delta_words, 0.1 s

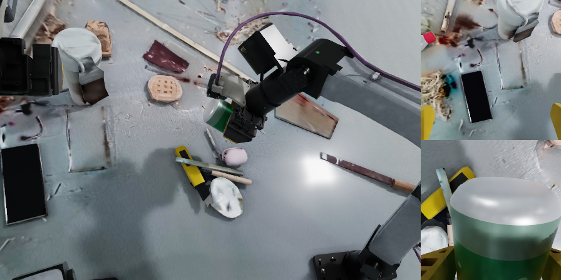R 177 563 366, -30 95 9, 24 -1 97, 62. L -192 389 280, -5 88 48, 99 -2 12, 93. Camera 697, 20 86 47, 97 -23 0

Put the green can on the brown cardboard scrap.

R right 80 down 3 away 27 tipnear 3 cw 4 tipright 8 close 5 L right 29 down 14 away 4 tipnear 3 cw 6 close 33
